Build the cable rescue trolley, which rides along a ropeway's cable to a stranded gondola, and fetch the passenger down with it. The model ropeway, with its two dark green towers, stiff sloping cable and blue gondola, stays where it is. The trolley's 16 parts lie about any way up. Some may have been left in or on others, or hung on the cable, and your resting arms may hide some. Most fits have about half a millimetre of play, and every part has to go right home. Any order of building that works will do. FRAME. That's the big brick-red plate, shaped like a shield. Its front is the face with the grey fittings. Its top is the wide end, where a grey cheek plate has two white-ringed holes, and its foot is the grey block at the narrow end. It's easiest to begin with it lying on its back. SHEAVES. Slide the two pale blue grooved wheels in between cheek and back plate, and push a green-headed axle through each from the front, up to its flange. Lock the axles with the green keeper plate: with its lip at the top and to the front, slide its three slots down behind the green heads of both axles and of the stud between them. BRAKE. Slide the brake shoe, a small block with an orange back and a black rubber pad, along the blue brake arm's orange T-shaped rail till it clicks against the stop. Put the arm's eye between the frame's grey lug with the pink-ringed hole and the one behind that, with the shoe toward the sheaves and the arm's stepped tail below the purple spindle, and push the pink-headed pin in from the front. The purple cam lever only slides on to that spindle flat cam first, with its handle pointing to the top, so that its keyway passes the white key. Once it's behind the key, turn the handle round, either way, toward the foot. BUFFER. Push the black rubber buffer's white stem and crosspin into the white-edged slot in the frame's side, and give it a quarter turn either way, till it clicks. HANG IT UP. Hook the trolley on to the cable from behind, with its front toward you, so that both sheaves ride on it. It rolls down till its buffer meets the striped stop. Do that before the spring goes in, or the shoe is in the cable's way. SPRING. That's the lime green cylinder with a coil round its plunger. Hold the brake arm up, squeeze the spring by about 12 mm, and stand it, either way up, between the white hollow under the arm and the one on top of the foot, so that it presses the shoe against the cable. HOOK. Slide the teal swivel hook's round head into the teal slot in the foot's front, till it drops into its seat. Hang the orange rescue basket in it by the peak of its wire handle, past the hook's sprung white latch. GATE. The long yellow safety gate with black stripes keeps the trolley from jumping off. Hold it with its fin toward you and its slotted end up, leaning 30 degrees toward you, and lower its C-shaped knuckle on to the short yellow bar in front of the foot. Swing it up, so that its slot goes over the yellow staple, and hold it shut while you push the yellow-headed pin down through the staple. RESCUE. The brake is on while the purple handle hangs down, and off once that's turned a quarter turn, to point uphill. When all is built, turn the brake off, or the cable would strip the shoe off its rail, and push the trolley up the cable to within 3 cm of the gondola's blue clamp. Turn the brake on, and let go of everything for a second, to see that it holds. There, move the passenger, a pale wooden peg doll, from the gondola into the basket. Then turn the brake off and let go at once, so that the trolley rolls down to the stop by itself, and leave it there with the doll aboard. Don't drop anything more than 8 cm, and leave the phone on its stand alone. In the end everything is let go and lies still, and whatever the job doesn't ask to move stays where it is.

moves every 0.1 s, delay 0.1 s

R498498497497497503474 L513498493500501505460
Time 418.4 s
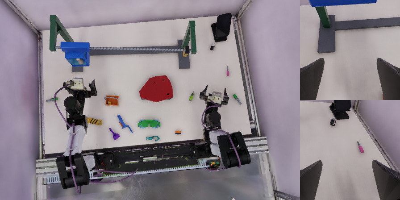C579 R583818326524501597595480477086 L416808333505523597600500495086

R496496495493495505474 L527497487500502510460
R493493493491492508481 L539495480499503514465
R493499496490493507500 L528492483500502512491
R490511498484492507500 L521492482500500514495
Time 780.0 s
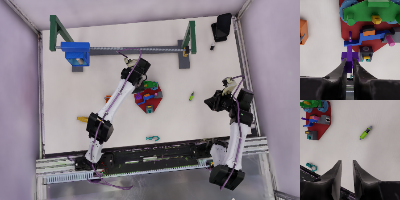C579 R566804307446561557583549526019 L482820320499599514598498519008

L502511508504502501493
L502506509504502500493
L502505509505502500493
L502506508504502500493
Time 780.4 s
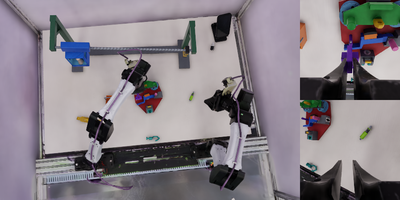C579 R566804307446561557583549526019 L482823321499599514598499518008

L501506507504502501493
L502504508504502501493
L502505508504502500493
L502505507504502500493
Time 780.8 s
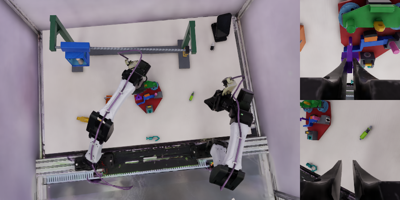C579 R566804307446561557583549526019 L482825321499599514598499518008

L501504506503502501493
L502500507504502501493
L502498508504502500493
L502498508504502500493
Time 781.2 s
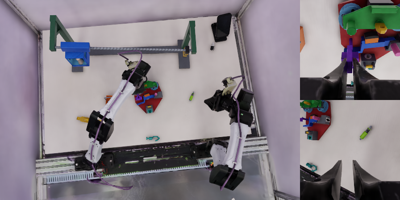C579 R566804307446561557583549526019 L481827320499599513598499518008

L502498507504502500493
L501498506504501500493
L501498505
L501498503
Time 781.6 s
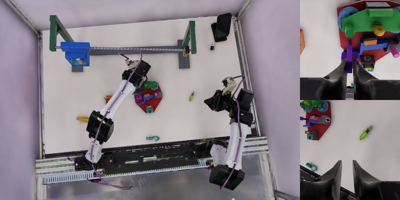C579 R566804307446561557583549526019 L482827322499599516598498517008

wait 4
L499499499
L499499499
hold
L499498499
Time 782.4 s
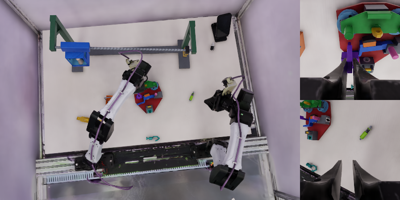C579 R566804307446561557583549526019 L482827322499599517599499517008

L499498500
L499498500
L499498500
L499497500
L500497501
L500496501
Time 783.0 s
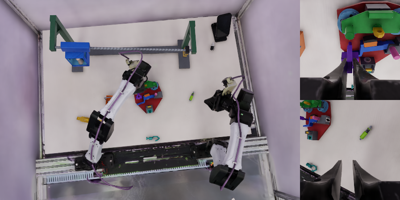C579 R566804307446561557583549526019 L482827322498599517599499517008

L500496501
L500496501
L500499501500500500493
L499501501
L499504501498500501493
L499506501
L500506500
L500506500
L500506500
L500506500
L500506500
L500506500
L500506500
L500506500
L500505500
L500505499
